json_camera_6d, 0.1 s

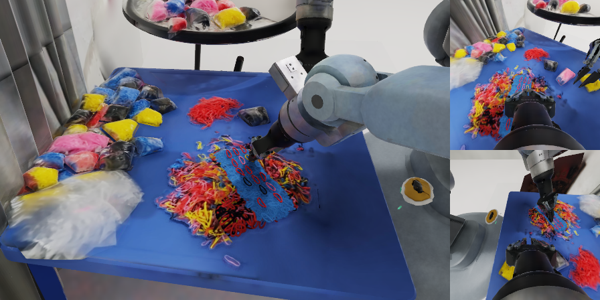R 174 -75 871, -5 100 8, -100 -5 4, 15. L 54 15 819, -34 33 88, 81 -37 45, 7. Camera 558, 1 -77 -64
{"right": {"position": [0.174, -0.075, 0.871], "rotation": [-0.044, 0.080, -0.996, -0.998, -0.051, 0.040], "gripper": 0.015}, "left": {"position": [0.054, 0.015, 0.819], "rotation": [-0.475, -0.869, 0.138, 0.811, -0.371, 0.452], "gripper": 0.007}}

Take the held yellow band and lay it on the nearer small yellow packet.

{"right": {"position": [0.174, -0.075, 0.871], "rotation": [-0.044, 0.079, -0.996, -0.998, -0.049, 0.040], "gripper": 0.017}, "left": {"position": [0.060, -0.001, 0.809], "rotation": [-0.459, -0.876, 0.147, 0.825, -0.359, 0.437], "gripper": 0.000}}
